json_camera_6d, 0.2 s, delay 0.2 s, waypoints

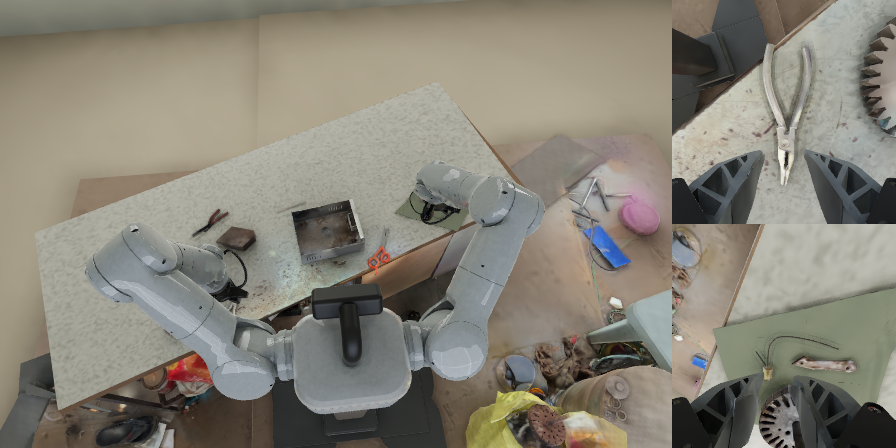R 340 -57 1329, 29 24 93, -79 -49 37, 26. L -316 226 1219, 2 47 88, -98 -17 12, 31. Camera 1235, -2 -47 -88
{"right": {"position": [0.340, -0.057, 1.329], "rotation": [-0.542, 0.839, -0.050, -0.790, -0.487, 0.373], "gripper": 0.026}, "left": {"position": [-0.316, 0.226, 1.219], "rotation": [-0.209, 0.863, -0.459, -0.978, -0.174, 0.119], "gripper": 0.031}}

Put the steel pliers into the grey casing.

{"right": {"position": [0.341, -0.057, 1.329], "rotation": [-0.542, 0.839, -0.050, -0.790, -0.488, 0.371], "gripper": 0.026}, "left": {"position": [-0.315, 0.228, 1.223], "rotation": [-0.209, 0.864, -0.459, -0.978, -0.174, 0.118], "gripper": 0.032}}
